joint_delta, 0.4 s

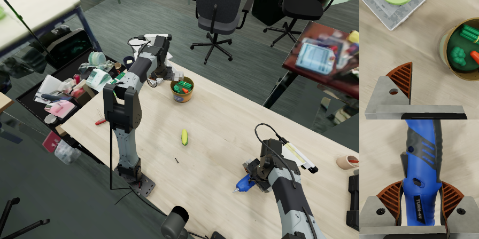R joints 16 92 63 -55 6 38, 291 -186 61, 12 -7 -99, -37 -93 3, 56. L joints 19 114 106 -59 0 -9, 453 403 159, 37 13 -92, 46 -89 6, 108. Camera 3 -5 807, 40 29 -87, 57 -82 0

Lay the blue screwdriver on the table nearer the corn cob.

R561533581472524564459 L432422417462461413501
